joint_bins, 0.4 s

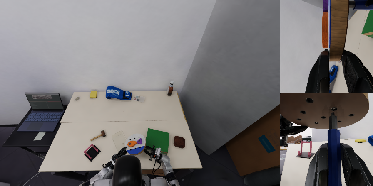R joints 2 -36 11 -8 49 -23 58, 230 -78 159, 39 86 34, 91 -41 1, 16. L joints 9 61 -36 -56 40 14 13, 212 42 195, 74 -67 10, -15 -30 -94, 16. Camera -62 -44 1023, 69 -2 -73, -3 -100 0

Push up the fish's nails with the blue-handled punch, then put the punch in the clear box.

129 127 127 125 128 130 126 0 128 128 128 128 128 128 128 0
